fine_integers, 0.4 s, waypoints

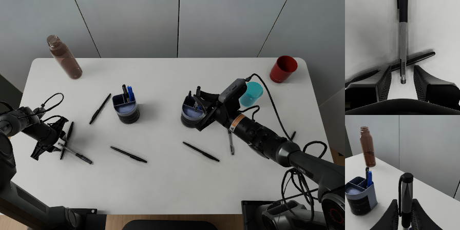R 338 -100 240, 72 65 -23, 67 -74 0, 13. L 272 395 21, -4 -9 -100, -85 52 -1, 32. Camera 11 -8 863, 40 -1 -92, -3 -100 0
33848,-10032,24034,-20199,-7733,-16030,1281,27234,39473,2095,15001,-26660,842,3152

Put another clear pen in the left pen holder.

34675,-10403,23788,-20214,-7717,-16028,0,26899,39156,1878,15000,-26598,793,0
